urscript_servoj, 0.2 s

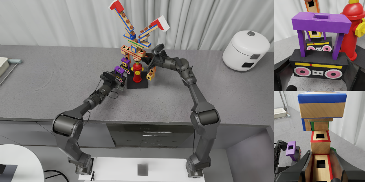R joints 14 108 -107 63 44 -66, 490 -20 251, 56 78 -29, 81 -59 -2, 31. L joints -15 95 -54 23 -22 -7, 468 141 99, 88 -37 -29, -44 -87 -21, 87. Camera -145 11 870, 55 1 -83, 3 -100 0
servoj([0.2511, 1.8899, -1.8717, 1.1005, 0.7622, -1.1554]) # right
rq_move(176) # right
servoj([-0.2552, 1.6537, -0.9393, 0.3984, -0.3926, -0.1204]) # left
rq_move(33) # left

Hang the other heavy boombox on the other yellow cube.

rq_move(255) # right
servoj([-0.4091, 1.6056, -0.9068, 0.2742, -0.3821, -0.0454]) # left
rq_move(138) # left
